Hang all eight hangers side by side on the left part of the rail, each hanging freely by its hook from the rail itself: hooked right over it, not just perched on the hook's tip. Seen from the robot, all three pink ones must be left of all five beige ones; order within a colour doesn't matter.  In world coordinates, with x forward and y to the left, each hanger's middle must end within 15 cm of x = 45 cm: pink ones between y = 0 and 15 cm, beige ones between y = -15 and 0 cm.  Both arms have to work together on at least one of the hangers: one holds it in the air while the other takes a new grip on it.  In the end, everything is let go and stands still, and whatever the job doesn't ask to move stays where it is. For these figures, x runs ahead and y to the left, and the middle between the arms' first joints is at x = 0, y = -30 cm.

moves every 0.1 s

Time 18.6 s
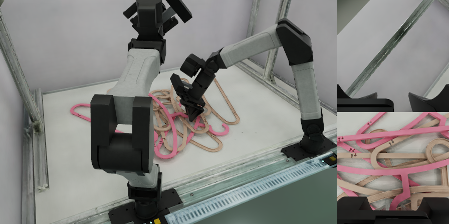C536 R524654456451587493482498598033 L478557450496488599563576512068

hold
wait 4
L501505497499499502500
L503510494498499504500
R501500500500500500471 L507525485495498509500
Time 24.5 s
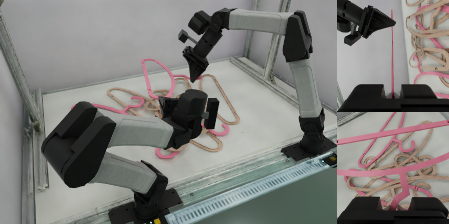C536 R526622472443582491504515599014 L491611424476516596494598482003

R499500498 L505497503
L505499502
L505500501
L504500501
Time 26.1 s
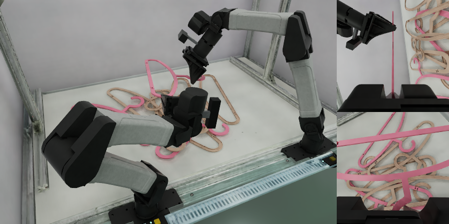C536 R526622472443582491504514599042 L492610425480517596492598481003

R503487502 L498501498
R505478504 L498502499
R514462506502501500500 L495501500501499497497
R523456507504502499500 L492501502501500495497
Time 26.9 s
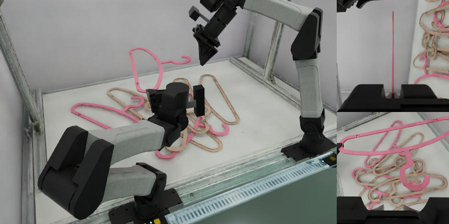C536 R535598469440580501506503600042 L479605425475507596516599497003

R532438471518514502500 L468486503521513462497
R508453459513515502500 L475488501522517461497
R478479458506515502500 L484491498521521462497
R461496465503516503500 L489492496521523463497
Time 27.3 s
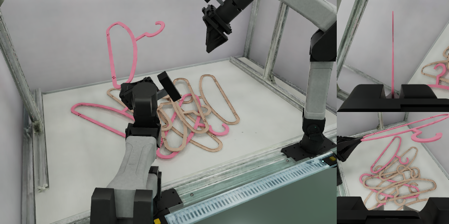C536 R534581451434574512509492599042 L462600423474489596549584522003

R449514476501518503500 L494493492519523464497
R436525485501518505500 L497491489519523465497
R430536494502519506495 L499486486518522465497
R429542499504519508495 L500482483518521466497
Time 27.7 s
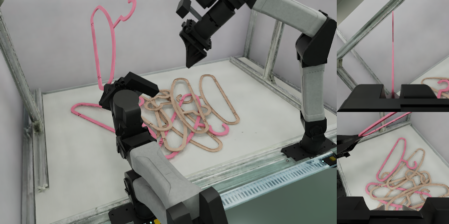C536 R516590439435574516516493598037 L452598417474477594573558535003

R433552504505519508500 L502479480516519466497
R437561507506520507500 L503475478515518466497
R440566506506521508500 L505472477513516466497
R441567504506522510500 L506467478512515467497
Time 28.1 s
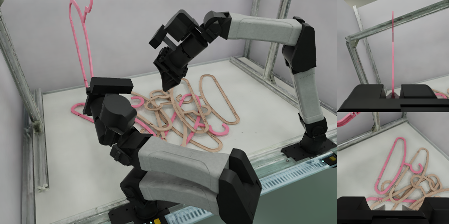C536 R501608435436573525526490596036 L446596409468473591587529540003

R444564495506522512496 L508469489510515473497
R445560488505523514500 L508475498507514478497
R451551484504522515500 L509485510505513485497
R457545482502522515500 L505489513504509492497
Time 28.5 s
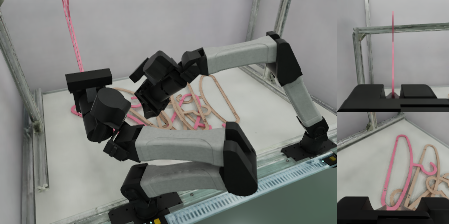C536 R486629426437568537540488591031 L445590406467473591594504535003

R468530491502519514500 L503490511504506497497
R475515499502516513500 L501488509504503500497
R481498509502513512500 L499487503503500501497
R485489513502511511500 L500487500503499501497
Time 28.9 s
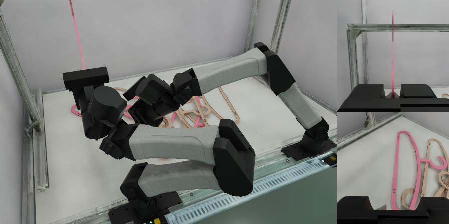C536 R480640419437564543550490586031 L446590409472473592596500530003

R488489515502509509500 L500488499
R490494514502507506500 L501489499
R493497513501507505500 L501489499
R493497512501506505500 L502489499
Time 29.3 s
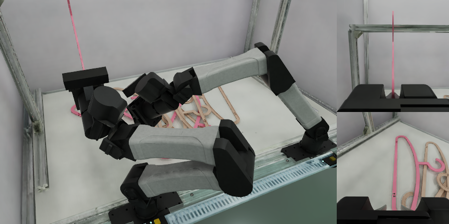C536 R479638420435561546553492585031 L445590409471472591595499530003

R494499511501505504500 L502489499
R496501508501503502500 L502490499
R498503506 L502493500
R500502505 L501497500
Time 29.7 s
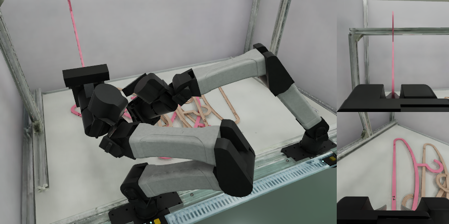C536 R477639421435559548555493583031 L446588409471471591595501531003

R500500504
R500499503
hold
hold
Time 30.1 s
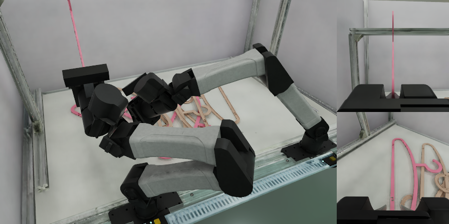C536 R477639422436559549556493583031 L446587409471470591595500530003

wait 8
R499502500 L500502501
R498505501 L500502502498500499497
R494514504 L498504505
R490523507 L496506507496500499497
R486534510 L493508510496499499497
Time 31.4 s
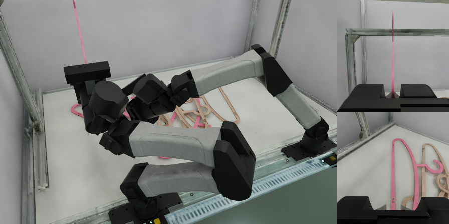C536 R475641423435558549557494582031 L447586411473470592596501528003

R485541512 L489511512496498498497
R485539511 L487512513497497498497
R485533509 L486512513497497498497
R486523505 L486510513497496500497
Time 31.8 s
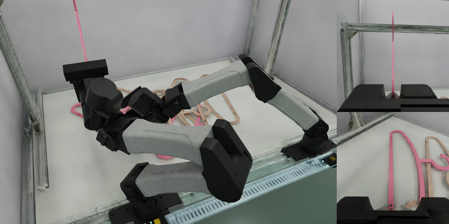C536 R472654427438560550558492581031 L446589416474473593596498527003

R487516503 L487506512498496501497
R490510501 L487503513499496502497
R493508500 L487501514499496503497
R496507499 L487501514499497503497
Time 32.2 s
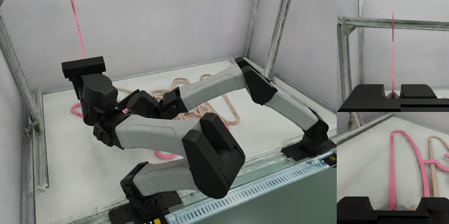C536 R470656428436558550558493581031 L444590421473475593596497527003

R497506499 L488500513499497504497
R498507499 L490500509500497504497
R499507499 L492499506500497504497
R500508499 L494497503500497504497
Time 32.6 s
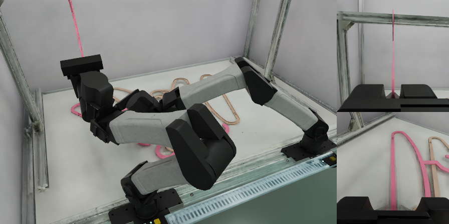C536 R469656428435558550557494582031 L441591424472476593596496528003

R500507500 L495497501500498504497
R501506500 L496498500500498504497
R501503500 L497499500500499504497
L497499500500499504497
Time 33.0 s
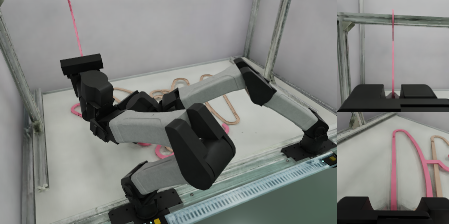C536 R469657428435559548556493583031 L441591424471476593596496529003

L497499500500499504497
L498500500500499503497
hold
hold
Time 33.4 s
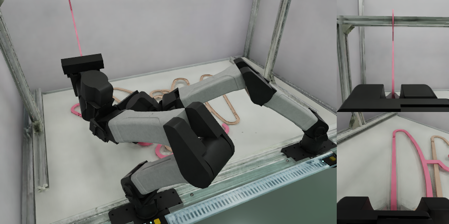C536 R469657428435559548556493583031 L440590424471474592596499530003

L499502500
L499503500
L499504500
L500504500
L500503500
L500502498498500498497
L501501497497500498497
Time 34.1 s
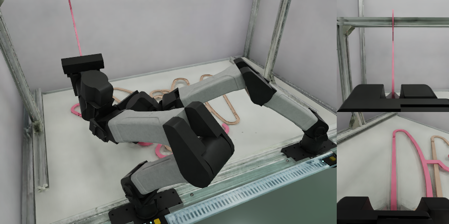C536 R469657428435559548556493583031 L440590424471474592595500530003

R501501500500501500468 L503498494495500497497
R501501500500501500468 L505493491493500497497
R501501500500501500481 L506487487491501496497
R501501500500501500489 L507486485489501495497
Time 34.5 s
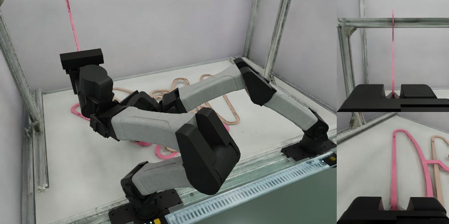C536 R469657428435559548556493583011 L440587421469479593595500532003

R501500500500501500489 L510488485487502494497
R501499500500501500489 L511487484487502494497
R501493500 L512486484488503494497
R501486500 L512485483488503495497
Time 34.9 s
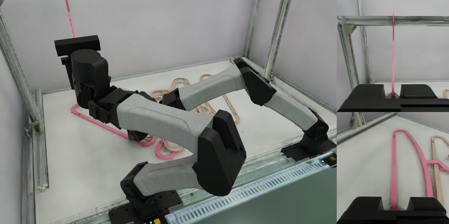C536 R469657428435559548556493583011 L442583416468492595595498532003

R501474500 L513485484488503495497
R501463500 L514486484489502495497
R501458500 L513490486490502495497
R502457500 L511492487491502496497
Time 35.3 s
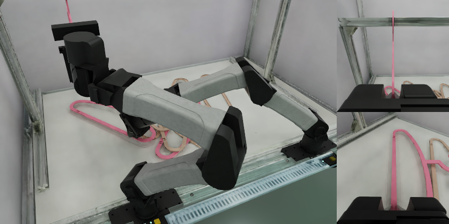C536 R468653428436559548556493583011 L444578411467502594594499533003

R512466499 L510496490492503496497
R521471499 L510500493493503496497
R534472498 L509504497495504495514
R540466497500501504490 L509506498497504495510
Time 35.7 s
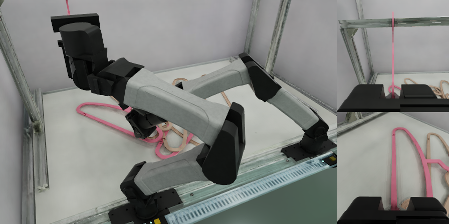C536 R477655428440564549555488583011 L445576409467506594595501533010

R540459496500501508490 L508506498498503496514
R536458496500501510490 L508505498498503496500
R527461494500501511490 L510507494498503496500
R520465493500501512490 L511507489498502496500
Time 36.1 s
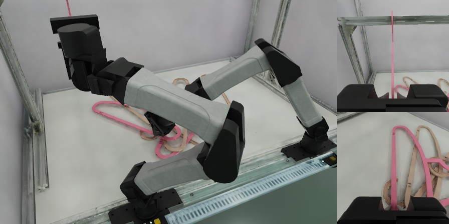C536 R493653429442565549555487583011 L445577408468509594595499532017

R509474493500501512490 L512507484499502497500
R503481494500501511490 L514508482500502498500
R496486495500501510490 L516507485500503499500
R494488496501501510490 L516508490500505498500
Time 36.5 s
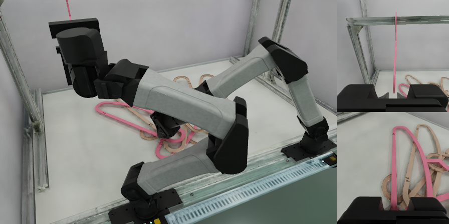C536 R495655428439563548555490583011 L446577401465508594594501535017

R495488496501501508490 L513511497499506496500
R498490496501501506490 L509512500499505495500
R500490495500500504522 L507510501500504496500
R501490495500500503522 L505509501500502496500
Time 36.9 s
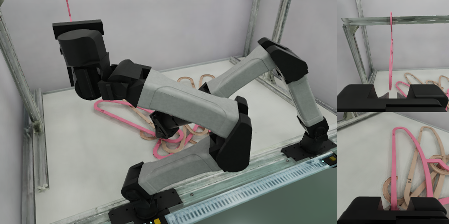C536 R494655428437560549556492582022 L449577401469508595595501531017

R502490495500500502520 L503508501500501497500
R502490496 L502509500500501497500
R502490496 L502508500500501497500
R502490496 L502507500
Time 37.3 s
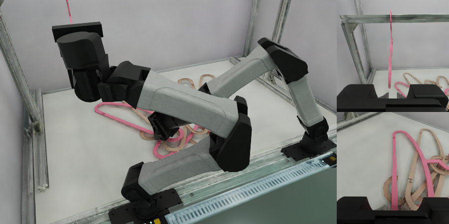C536 R494655428437560549556492582034 L449579401470509595595499530017

R502490496 L502503500
R502488496
R501487497
R500480499
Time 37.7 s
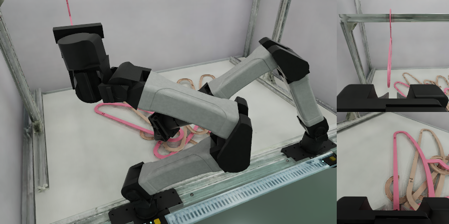C536 R494654427436560548556493583034 L450579401470509595595499530017

R501473501
R502464501497501498500
R502456500494501495500
R500455498489501493500
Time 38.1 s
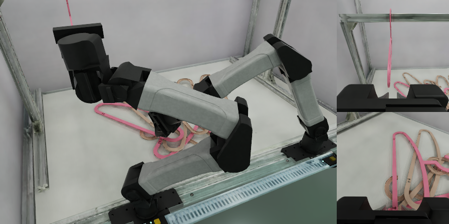C536 R495649426438562548556492582034 L450579401470509595595498530017

R503459497485501490500
R509473498486500489500
R514488502488501488500
R516503503492500488500
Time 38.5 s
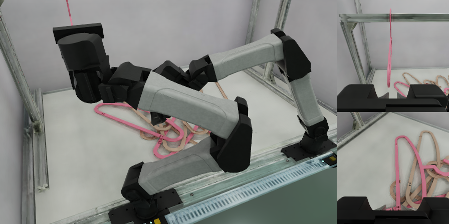C536 R493636424441570541556499583034 L450579401470509595595498530017

R514508501494500490500
R507506501496500493500
R502502502497500496500
R499500503498500498500
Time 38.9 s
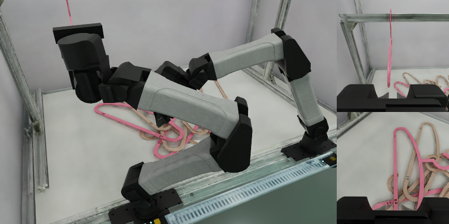C536 R497637424446574539556498583034 L450579401470509595595498530017

R497500503
R497502504
R498505504
R500508502
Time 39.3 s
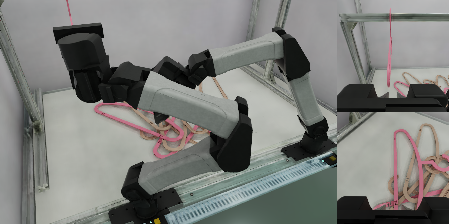C536 R496635425445574538556500583034 L450579401470509595595498530017

R501509500
R501506499
hold
R499498499
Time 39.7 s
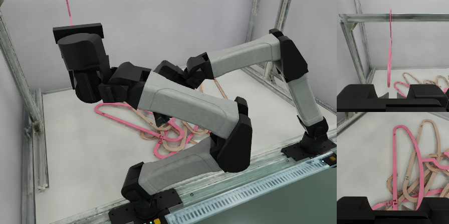C536 R497638425447576538556498583034 L450579401470509595595498530017

R499497499
R499497499
R498500500
R497503502
R493511504502499499500
R490518507503499498500
R486528511504499497500
R485532515505499497500
R484529516505499498500
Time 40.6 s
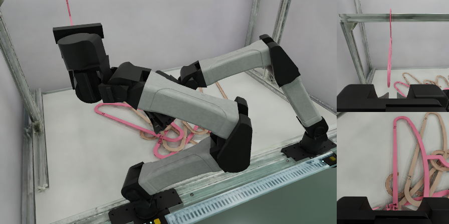C536 R495648426452579539556493583034 L450579401470509595595498530017

R483523516505499500500
R483515513504499503500
R484509511504499504500
R486505509504499505500
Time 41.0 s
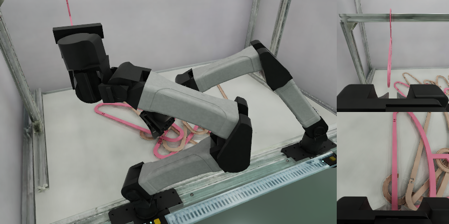C536 R493654429453579539555491583034 L450579401470509595595498530017

R488503508503499504500
R490502507503500503500
R492503507503500502500
R493502507503500502500
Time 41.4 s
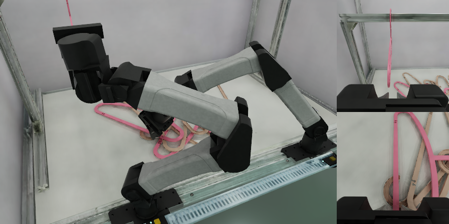C536 R492655429453579539555492583034 L450579401470509595595498530017

R493500507503500502500
R493499507503500503500
R493499507503500503500
R494499507503500502500
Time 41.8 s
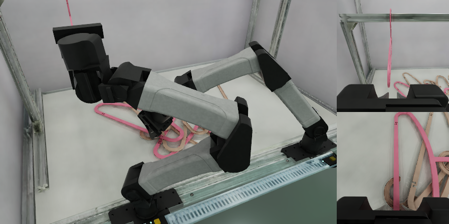C536 R490655429451578540555492583034 L450579401470509595595498530017

R497500506
R499501504
hold
hold
